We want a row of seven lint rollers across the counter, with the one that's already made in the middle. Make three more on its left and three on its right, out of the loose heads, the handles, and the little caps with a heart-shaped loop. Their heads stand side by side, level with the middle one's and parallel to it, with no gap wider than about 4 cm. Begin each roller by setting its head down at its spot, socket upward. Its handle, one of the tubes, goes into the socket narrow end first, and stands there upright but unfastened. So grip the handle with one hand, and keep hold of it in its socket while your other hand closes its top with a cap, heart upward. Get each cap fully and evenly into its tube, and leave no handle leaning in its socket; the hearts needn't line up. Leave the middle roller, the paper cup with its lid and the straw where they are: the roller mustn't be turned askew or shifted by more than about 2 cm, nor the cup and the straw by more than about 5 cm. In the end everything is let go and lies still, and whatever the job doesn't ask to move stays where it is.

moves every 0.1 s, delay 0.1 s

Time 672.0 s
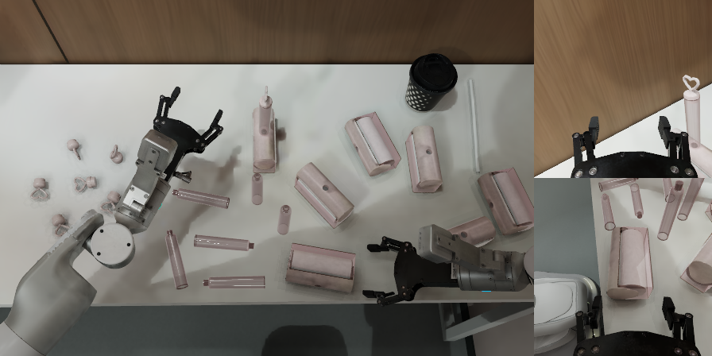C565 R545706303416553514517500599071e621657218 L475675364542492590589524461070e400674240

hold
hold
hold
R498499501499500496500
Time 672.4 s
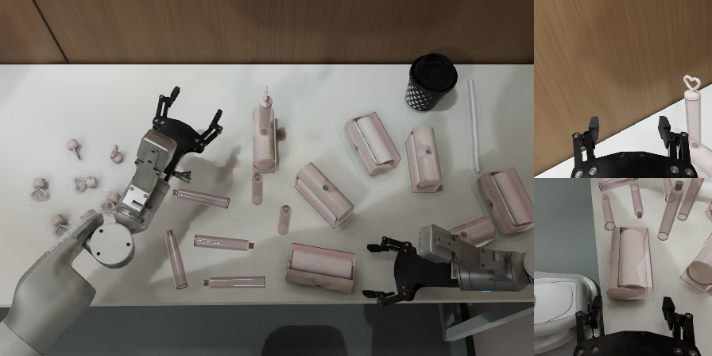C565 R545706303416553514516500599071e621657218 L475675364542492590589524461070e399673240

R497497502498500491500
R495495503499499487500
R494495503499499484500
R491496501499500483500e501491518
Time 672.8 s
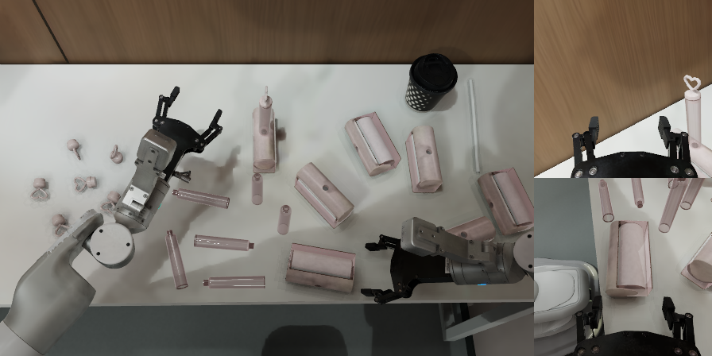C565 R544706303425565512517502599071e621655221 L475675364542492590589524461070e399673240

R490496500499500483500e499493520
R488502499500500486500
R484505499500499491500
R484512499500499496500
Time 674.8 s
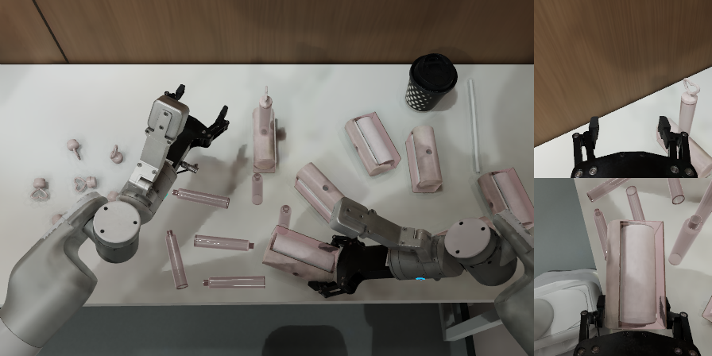C565 R523703304428568512530515594062e614664230 L477673364537517591591516461070e400671244

R474493498491510515490 L505490498492499500500
R475494499492510514490 L505490498493498501500
R476496501491511514490 L505490498493498501500
R476495502491511514490 L506490498493499500500
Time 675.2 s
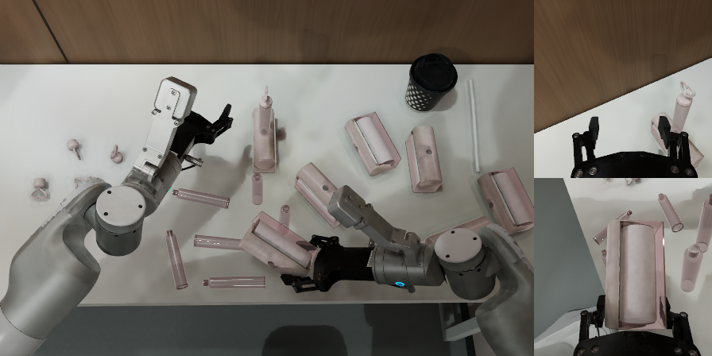C565 R512699304417553517538532587062e607673225 L479671363534530589591513461070e402671248

R477495503491511514490 L504490498493499500500
R478494504490511514490 L504491498493499500500
R479495506490511513490e475519486 L504491498493499500500
R479494507491512513490e474517486 L504491497493499500500
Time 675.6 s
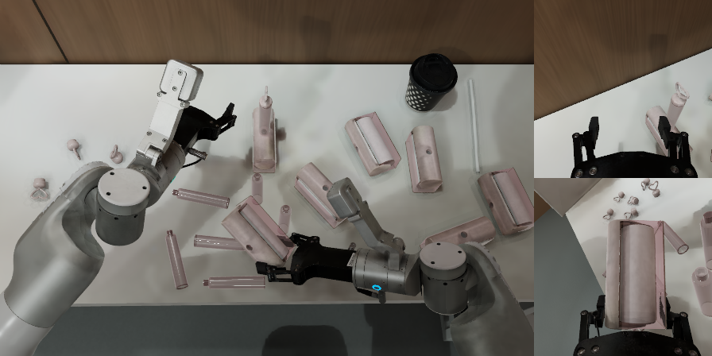C565 R501695308411537527544552574062e594683219 L480669362531542585592509462070e407671253

R480494508491512513490 L504491497493499500500
R480493508490511513490 L504491497493499501500
R482493511490511513490 L504491497493499501500e507491516
R483493512490511513490 L503491497493499500500e504488516
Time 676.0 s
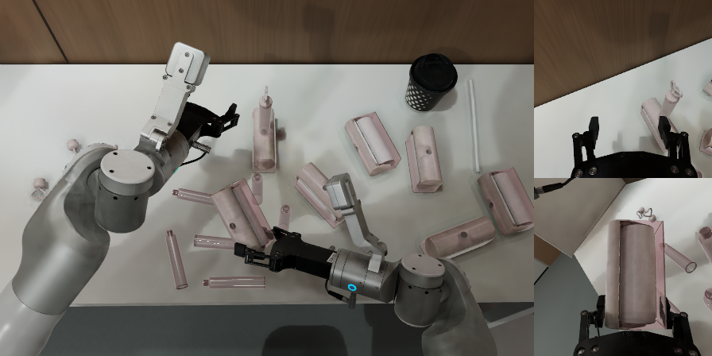C565 R494692312411525537544566561062e583689215 L481667360529551581592507462070e412671257

R484493514490512513490 L501493498493499502500
R484492515491512513490 L502493497493499501500
R485492516490512513490e468505491 L504492496493499500500e510492514
R486492517490512513490e472503494 L503493496492499500500e502485515
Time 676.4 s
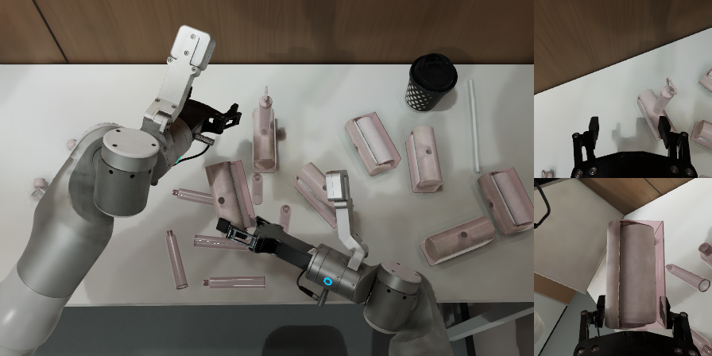C565 R487687320415513552538582542062e565693212 L482665358527561574593504463070e416667263

R486492517490511512490 L501493497493499502500
R486492517490511512490 L500493497493499502500
R489490519490512513490e477500499 L503494496493499501500e494477514
R489491519489511513490e483499502 L501493496493499502500e489471514
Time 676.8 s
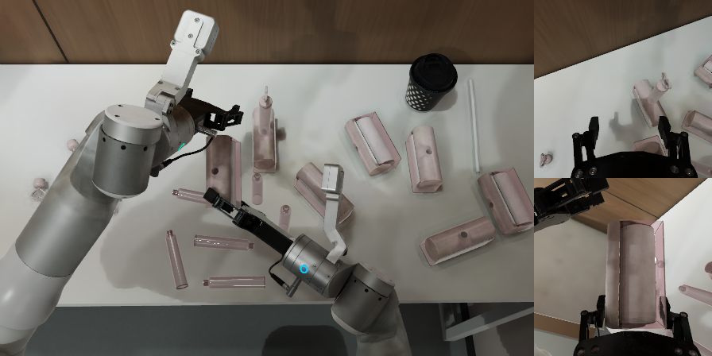C565 R483683328423506563529592527062e554694211 L482663356525569568593502464070e416661268

R488491518490510511490 L497494497493499503500
R489486519492510511490 L498494497494499502500
R492491512495506508490e495499507 L499496499496499501500e485471507
R494493510496505506490e505501509 L497496500497499502500
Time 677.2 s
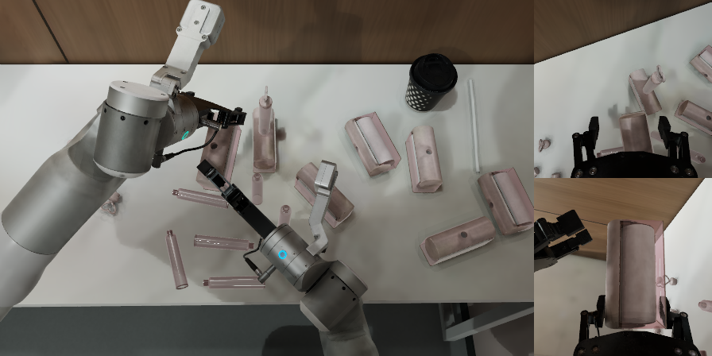C565 R479678336433502574514598511062e545693212 L482661354522577560594500465070e412649273

R496494510495505504490 L498498498497499502500
R494492509496505505490 L499498498497499501500e492479503
R495492508497504505490e503500509 L498498499e491478502
R497496504498502503490e515502511 L498497501499500501500
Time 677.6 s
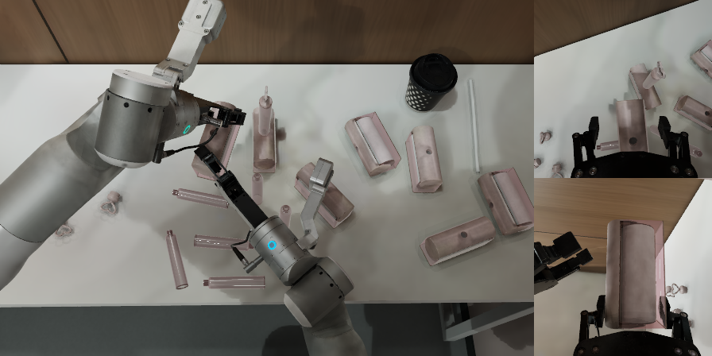C565 R478677339438502578509600504062e544693214 L482661353521579557594500466070e409642274

R498497504499501501490 L499499499
R497497505498502502490 L500499499498500500500
R497495506497503504490e506500510 L500500498497500500500e493477501
R496495506497503504490e511501512 L500499499e492473501
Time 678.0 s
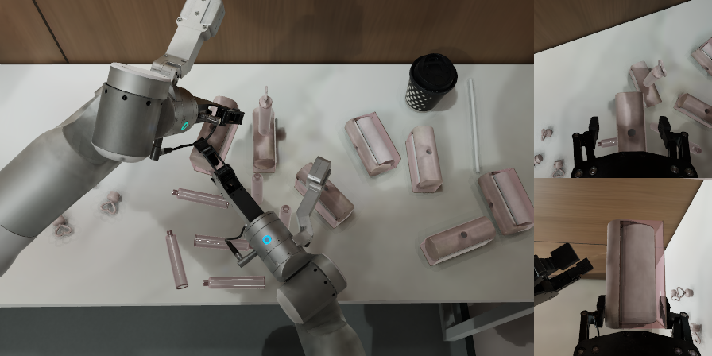C565 R477675342441502581503600500062e547693217 L483661352521581554594498466070e407637275

R497497504 L496497501499499502500
R498498501
Re505500503
hold
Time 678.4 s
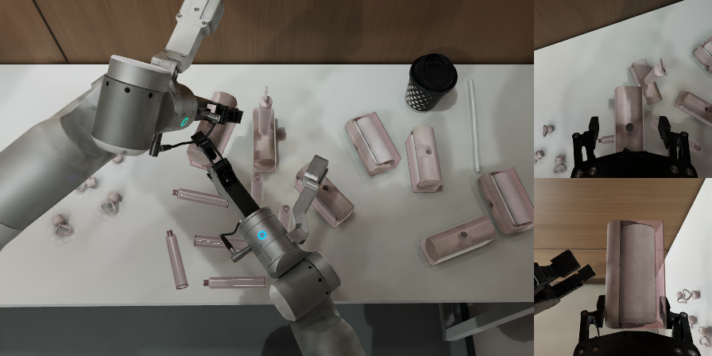C565 R477674343442502581502600499062e549693219 L481660352519582554594500467070e406631275

hold
hold
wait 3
L502509505
L505518510500500499500
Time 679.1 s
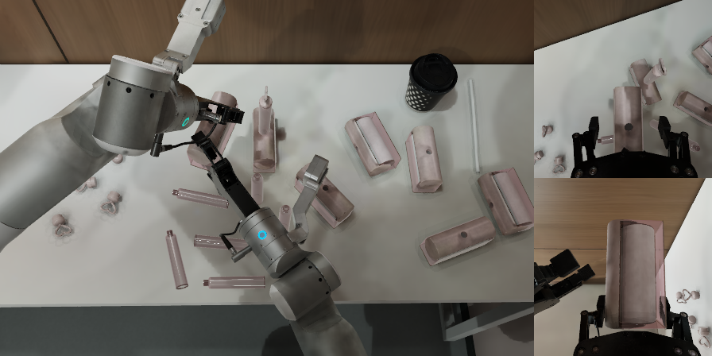C565 R477674343442502581503600499062e551693220 L482660353519582555594500467070e406632275

L506525512
Re520500512 L506525513e503495503
Re525499515 L505521511e501489503
L499514510
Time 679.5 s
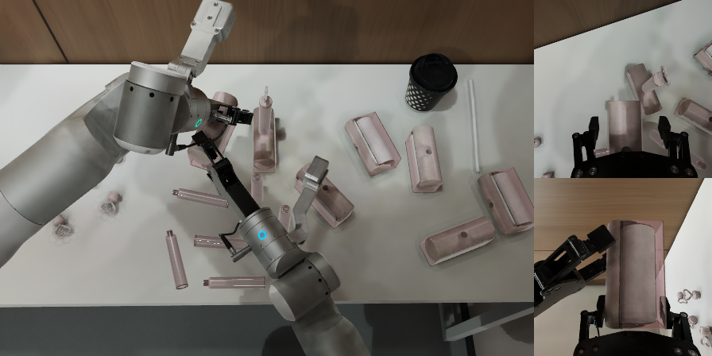C565 R477674343442502581503600499062e554693222 L485670358520582554594498466070e408633276

L499507506500500500460
Re510499506 L501503501499500500460
Re511499506 L500501500499500500460
L501500500500500500460
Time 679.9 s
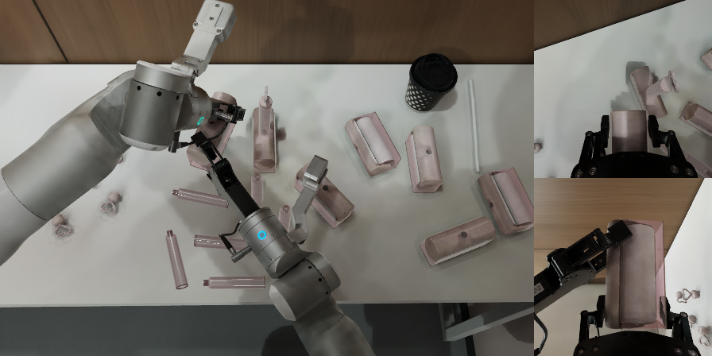C565 R477674343442502581502600499062e556693223 L485672360520582553594499467046e409632277

L500500500500500500460
L500500500500500500460
R500499500500501500514
R500499500500501500510
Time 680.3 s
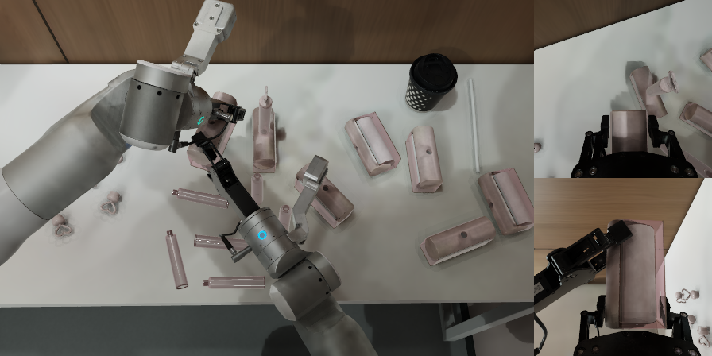C565 R477675343442502581503600499062e558693224 L485672360520582553594498467046e409632277

R500500500500500500508
hold
hold
hold
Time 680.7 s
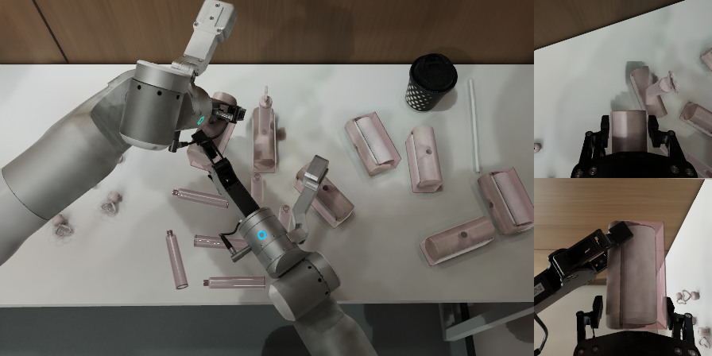C565 R477674343442502582503600499070e558693224 L485672360520582553594498467046e409632277

hold
R506500492 L501500503
R512500484 L502500507
R516503479e525501486 L502500513
R518504479e528499486 L502500517e508489506
R517506486501496492500 L496505514500498500490e503490503
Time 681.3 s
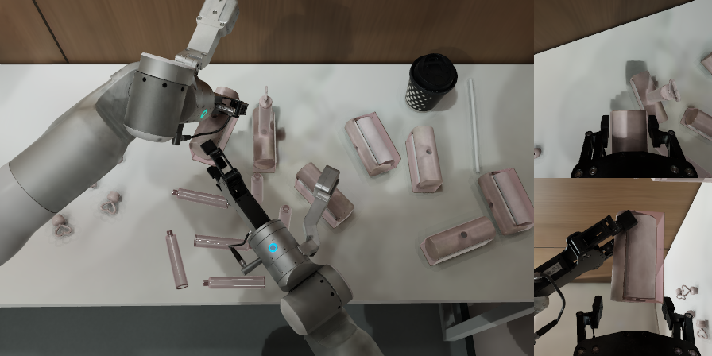C565 R482673336442501582503600500070e566693221 L486673364521582553594498466046e411632278

R517508493502492487500 L487507512501496501490
R520505500504491485500 L483511510500495500490
R520502504505492484500 L481513509500495500490
R519502505505492483500 L481515507500495500490
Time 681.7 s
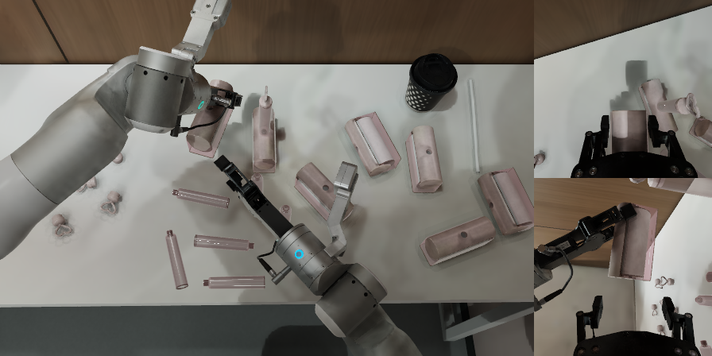C565 R489677334433512573523597505070e579690223 L481676368517582555596499472046e412631278

R518502506505491483500 L481514506499495500490
R518503506504491484500 L480514505499495500490
R519504507504492484500 L480514505500495500490
R520506507504492483500 L480515504500495500490
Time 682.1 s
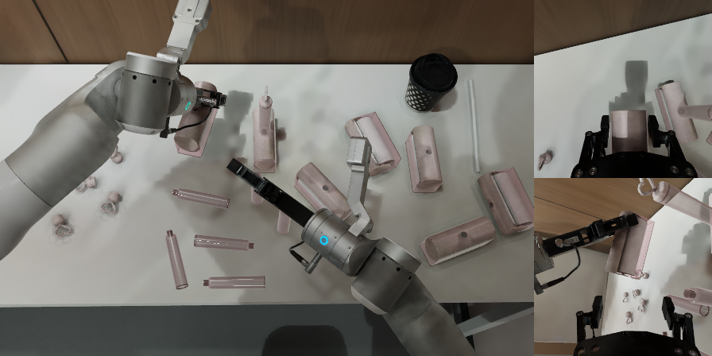C565 R494678334428524565542590514070e588685230 L475680371514582556597499477046e410632277

R520507507504492483500 L479515504499495500490
R520508507503492483500 L479515504499495500490
R519509505503492483500 L479515504500495500490
R520509505503492483500 L480515504500495500490
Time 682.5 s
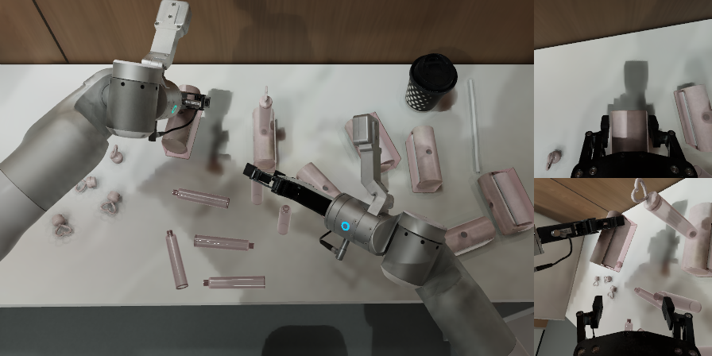C565 R502681336428539557560576524070e596678237 L468686373510582556599500484046e408634276

R521510505503492483500 L479515503500495500490
R521509505503492483500 L480515503500495500490
R521509504503491483500 L480515503500495500490
R521509504503492483500 L480515503500495500490
